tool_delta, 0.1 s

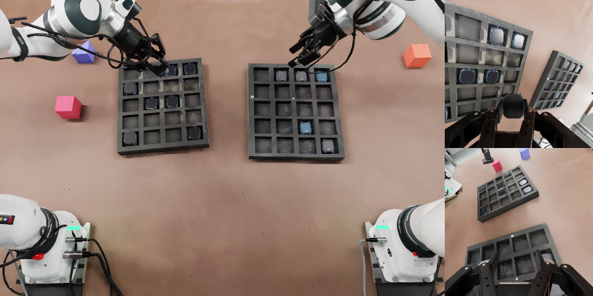R 208 839 610, -65 75 -10, 18 28 94, 68. L -198 820 563, 54 83 -14, 82 -48 30, 38. Camera 1028, -1 94 34, 100 1 0

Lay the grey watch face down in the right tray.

R538472506512531513501 L499551504466485491462
